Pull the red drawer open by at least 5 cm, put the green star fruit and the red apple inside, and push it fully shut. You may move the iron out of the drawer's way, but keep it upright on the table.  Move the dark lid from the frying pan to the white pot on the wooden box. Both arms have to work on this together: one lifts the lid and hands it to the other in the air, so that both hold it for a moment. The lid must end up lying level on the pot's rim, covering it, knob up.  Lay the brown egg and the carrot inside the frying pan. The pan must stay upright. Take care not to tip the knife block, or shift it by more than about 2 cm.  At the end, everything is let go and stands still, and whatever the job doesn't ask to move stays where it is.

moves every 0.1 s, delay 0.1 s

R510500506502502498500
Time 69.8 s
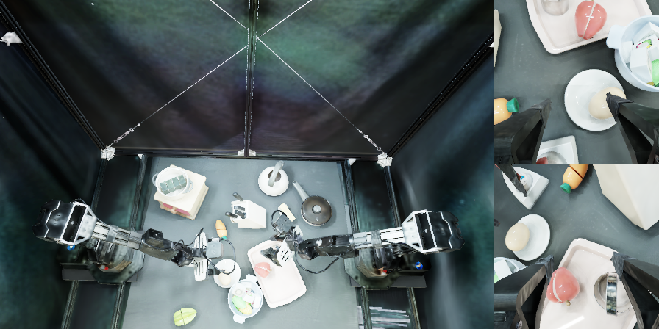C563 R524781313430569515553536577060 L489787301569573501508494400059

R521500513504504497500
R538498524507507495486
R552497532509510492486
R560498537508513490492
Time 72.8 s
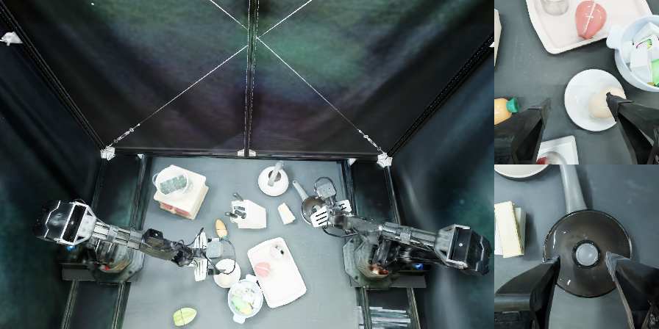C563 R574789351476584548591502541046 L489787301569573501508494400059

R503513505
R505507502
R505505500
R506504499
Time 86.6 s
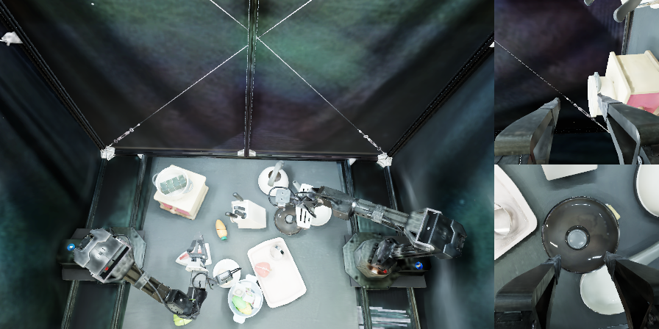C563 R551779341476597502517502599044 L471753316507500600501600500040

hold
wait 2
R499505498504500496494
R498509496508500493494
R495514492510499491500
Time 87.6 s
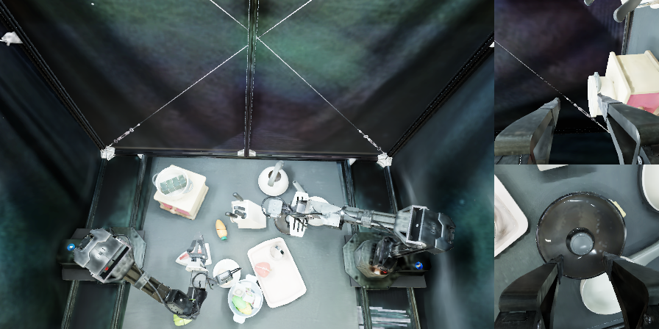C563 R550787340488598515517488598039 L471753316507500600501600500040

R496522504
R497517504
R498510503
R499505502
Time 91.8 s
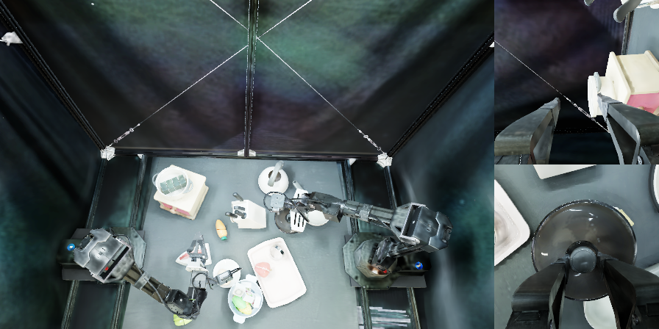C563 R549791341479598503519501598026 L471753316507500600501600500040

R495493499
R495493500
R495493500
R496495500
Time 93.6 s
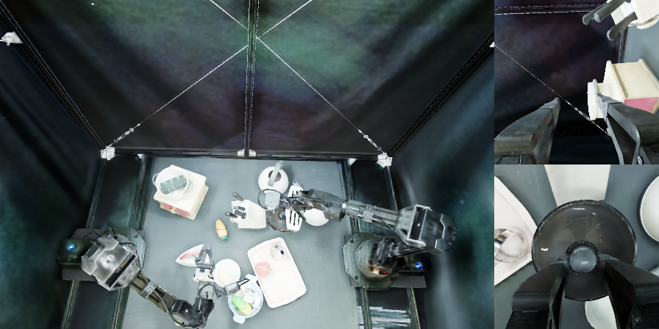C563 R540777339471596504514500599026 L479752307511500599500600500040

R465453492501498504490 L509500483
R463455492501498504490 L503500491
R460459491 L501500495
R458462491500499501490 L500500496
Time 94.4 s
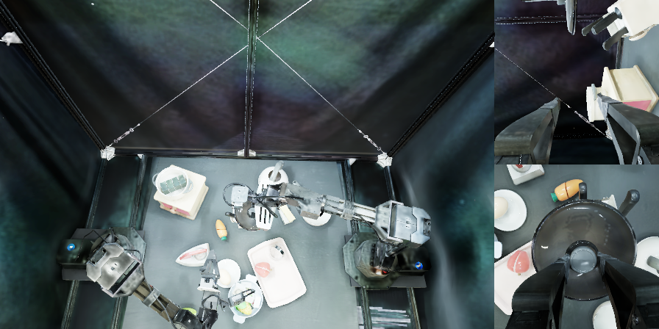C563 R510749332466594503509500600026 L482752302513501599500600499040

R447496489499502495490
R447502489499503496490
R459503491500503498490
R471502494
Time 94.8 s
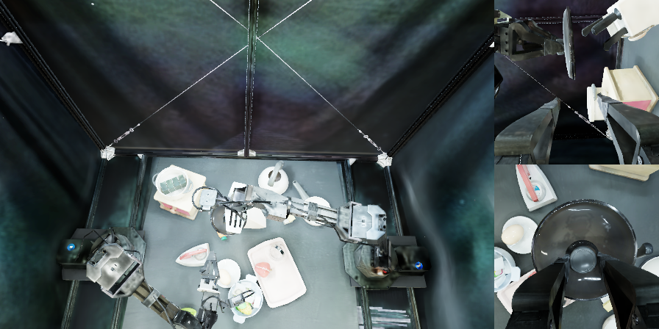C563 R491749328471596502511501599026 L482752302514500599500600500040

R485498498
R495497500
R499495502
R501495502
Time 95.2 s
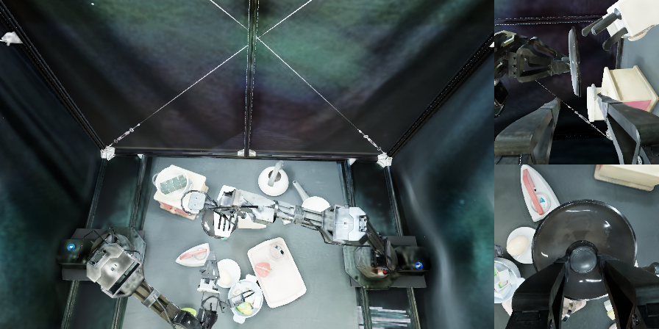C563 R486751326472596502512501599026 L482752302514500599500600500040

R501495502
R501496502
R501496502
R501496502
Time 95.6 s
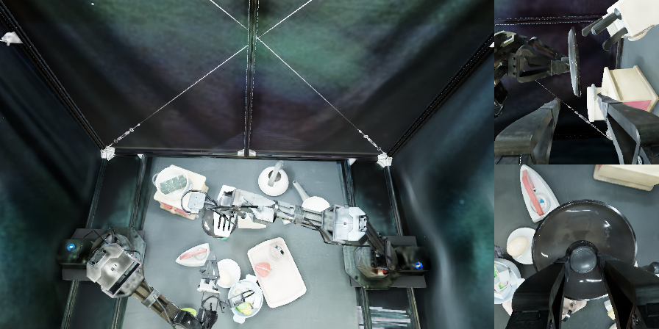C563 R485750326472596503512501599026 L482752302514500599500600500040

R501496502
R501496501
R501497500
R501497500
R500497500
R500499500
hold
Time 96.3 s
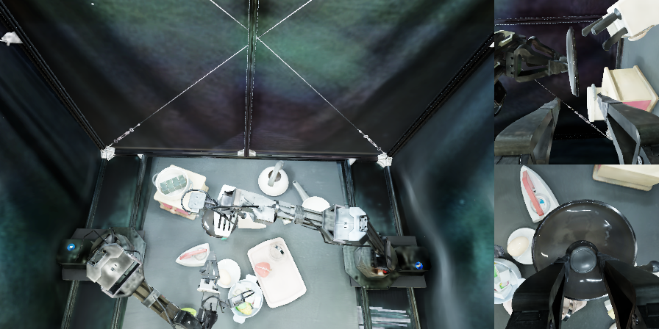C563 R486750326471596503513501599026 L482752302514500599500600500040

hold
L501499506500499500493
L502498512500499500493
L504497524
L504496535
L503494537
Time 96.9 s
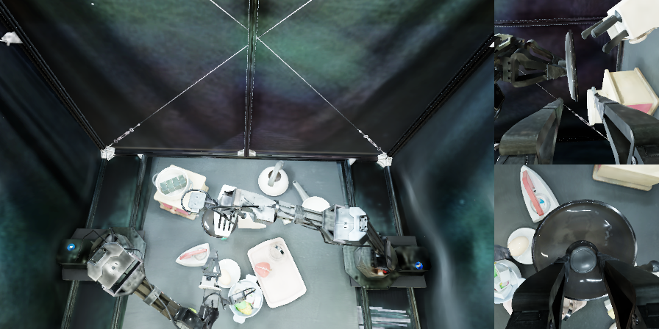C563 R486750326471596503513501599026 L484753305514500599500600500033

L503495534
L501496524
L500496516
L498496509
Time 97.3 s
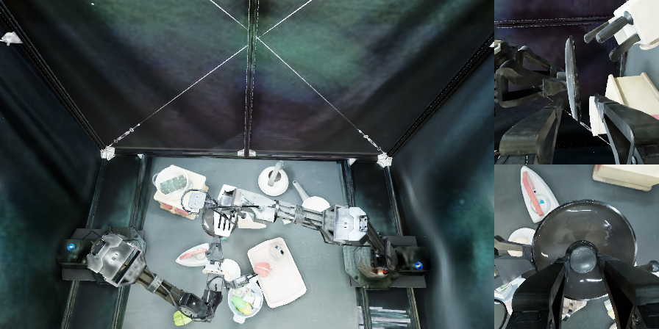C563 R486749326471596503513501599026 L485752315513500599499600500033

L498496506
L497496505
L497496505
L497496505
L498497504
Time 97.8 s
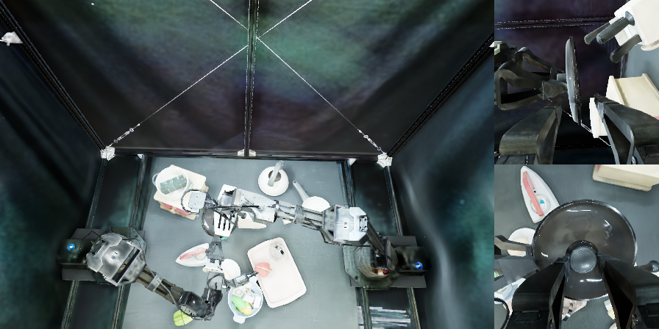C563 R486749326471596503513501599026 L485752316514500599499600500033

L498498503
L499499502
L499499501500500499468
L500499500500500499468
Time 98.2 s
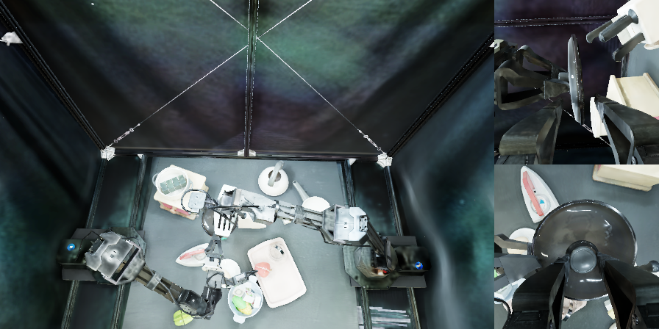C563 R486749326471596503513501599026 L485751317513500599500600500026

L500500500500500500482
L501500500500500500489
L501500500500500500489
L500499500500500500490
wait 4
R500501500500500499514
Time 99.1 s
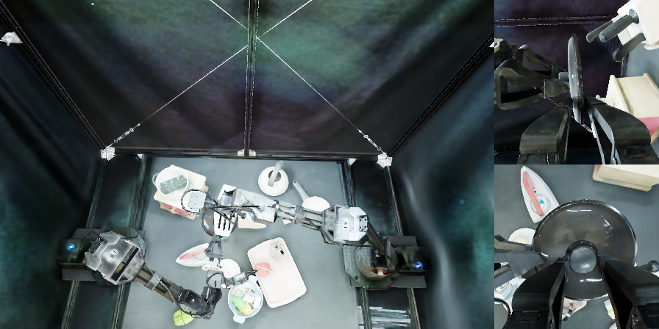C563 R486749326471596503513501599026 L484751317513500599500600500012

R500501500500500499513
R500502500500500499509
R500503501
R500503501
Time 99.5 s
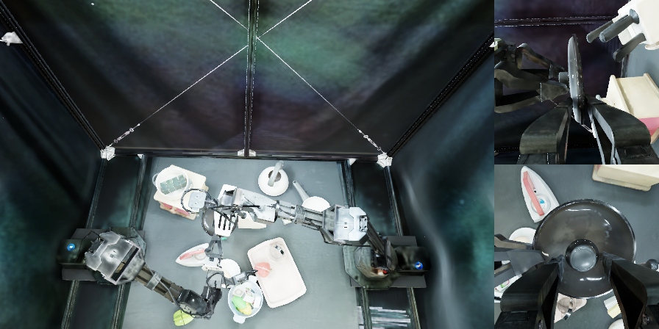C563 R486749326471596503513501599038 L485751317513500599500600500012

R500503501
R500502500
hold
R500498501
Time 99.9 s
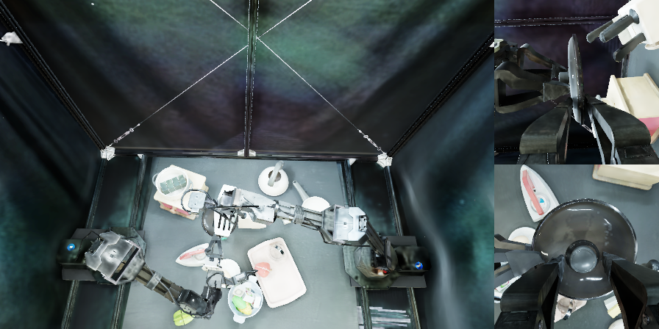C563 R486749326472596503513501599038 L485751317513500599500600500012

R500495500
R503486499500502499500
R506478499500503498500
R515482495500510496512 L493501505
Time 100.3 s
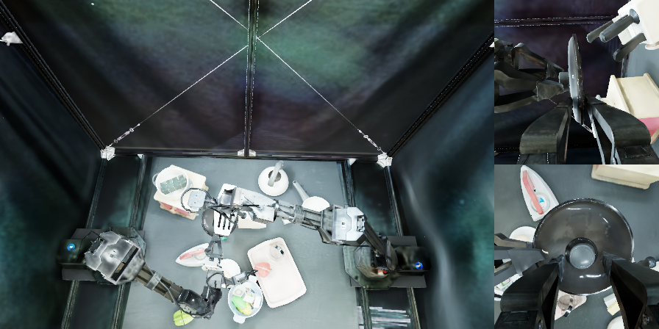C563 R486746327473596503514501599038 L485751317513500599500600500012

R523491492500516494512 L486501511
R533506488503524492507 L473503520
R541513485505530492500 L464504527
R544522485508532494500 L459504530
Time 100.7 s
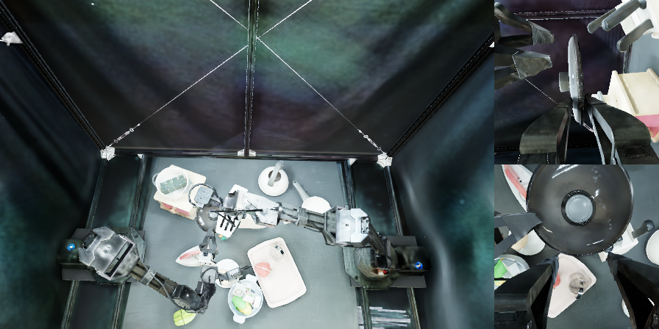C563 R495746325483598510539498592050 L478751321513500599500600500012

R544528488510532496500 L458505531
R542531492512532499500 L458506531
R540533495513531500500 L458506531
R538535497514530503500 L458506531
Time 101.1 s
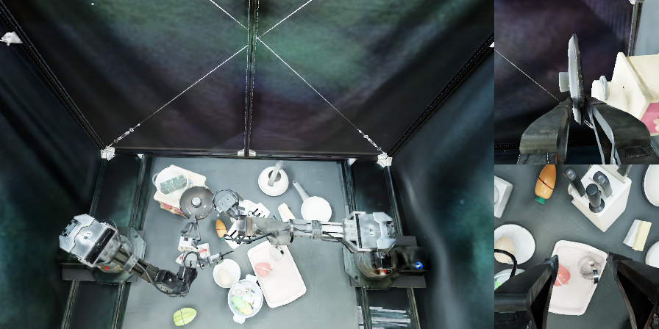C563 R509757321494597526574487566050 L463752332513501599501600499012

R537537499515529505500 L458507531
R536536501516528507500 L459507530
R535536501516527508500 L460507529
R528529501513519506500 L466506525
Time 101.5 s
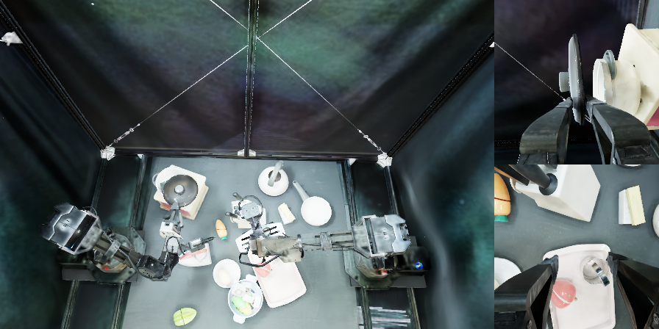C563 R521770321501591542595486528050 L448753343513501599501600499012

R520521501509512504500 L472506521
R512511502506505502500 L481505514
R507504502503501501500 L487504509
R505501500 L494504504
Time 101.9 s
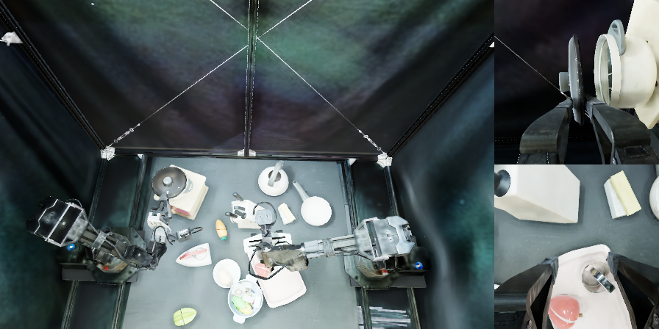C563 R526776322503586550599490511050 L439753350513501599502600499012

R504500500 L499504501
R504501500 L500504500
R504501500 L500504500
R503501500 L500504500
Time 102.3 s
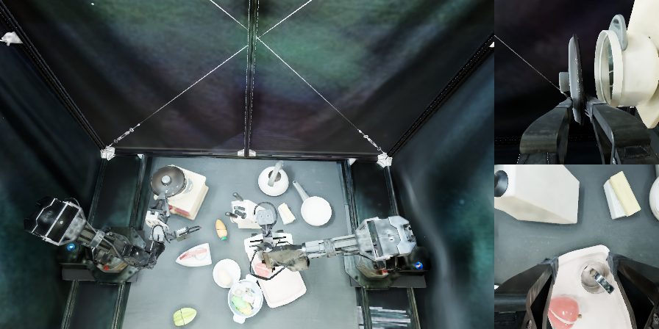C563 R526777322502586551599490512050 L438753350513501599502600499012

L500504500
L501503500
L500502500
hold
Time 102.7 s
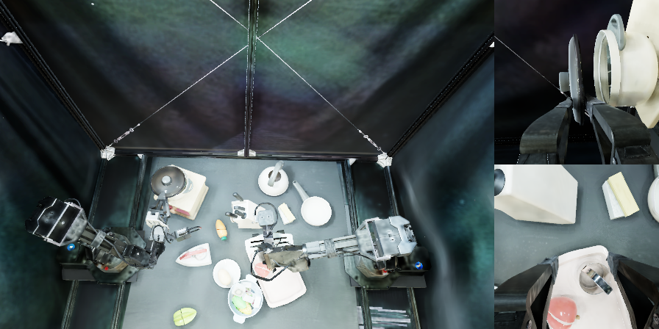C563 R527777322503586551599490512050 L438754350513501599501600499012

hold
hold
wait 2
L500504499
L501509499
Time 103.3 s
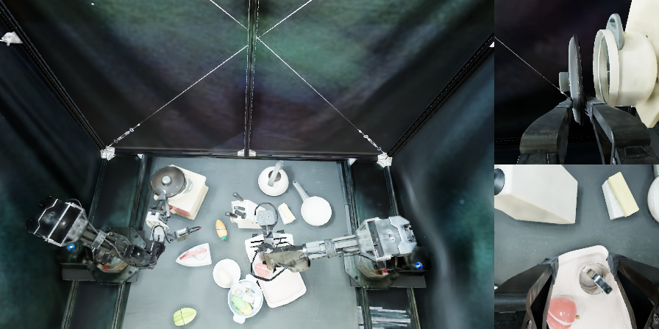C563 R527777322503586551599490512050 L438755350513501599500600499012

L501514499
L501517498
L500515499
L499511499
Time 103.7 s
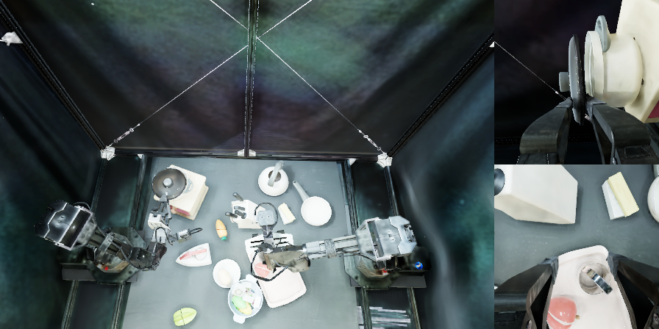C563 R527777322503586551599490512050 L438759350513500599501600500012

L500506499
L500503499
hold
hold
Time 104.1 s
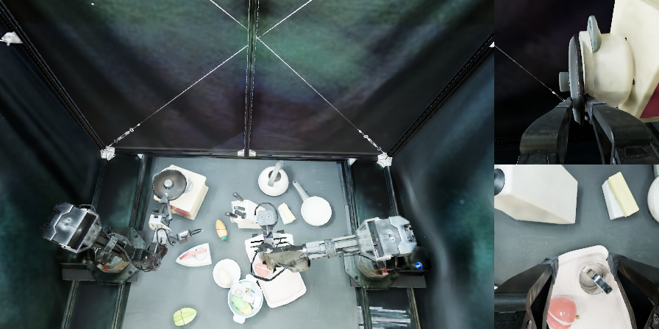C563 R527777322503586551599490512050 L438761350513500599500600500012

L499501499500500500514
L499500500500500500514
L500500499500500500510
hold
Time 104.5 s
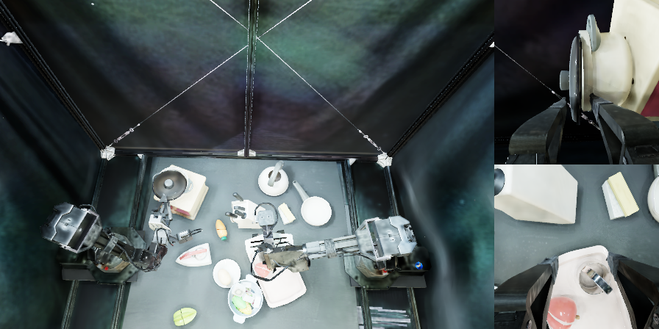C563 R527777322503586551599490512050 L438761350512500599500600500024

hold
hold
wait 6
L500500498
L500500495
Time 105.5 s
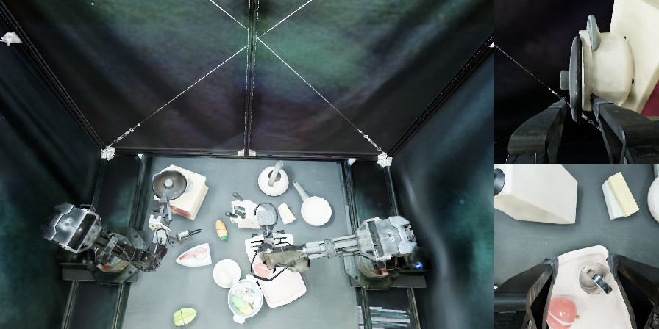C563 R527777322503586551599490512050 L438761350512500599500600500024

L500500493
L499500490499500498500
L500501488498499497500
L500501488494495491500
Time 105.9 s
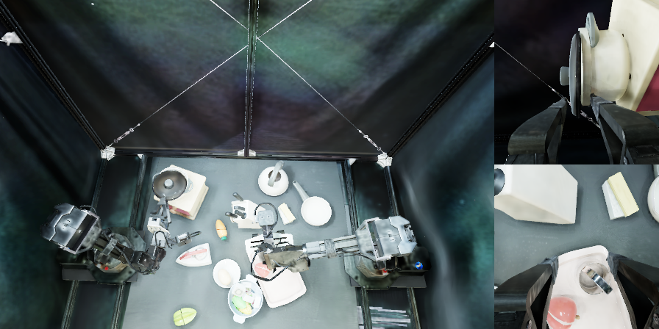C563 R527777322503586551599490512050 L437761347512501599501600499024

L500501489490492485500
L499501492483487477500
L499502493478483470500
L500503495473479463500
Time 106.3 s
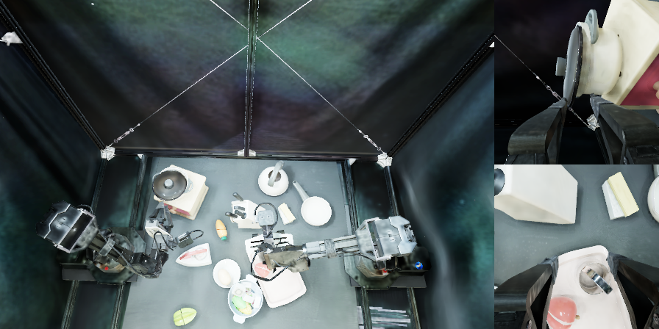C563 R527777322503586551599490512050 L436762344503513599522597487024

L500503498470476459500
L501502498468475456500
L502502497467475455500
L503502497469477457500
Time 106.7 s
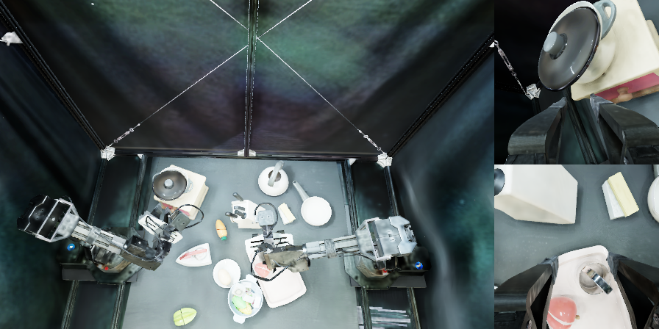C563 R527777322503586551599490512050 L435764342491549587571564471024

L504501498471478460500
L505499498476482467500
L506498499481485472500
L507497499487490480500
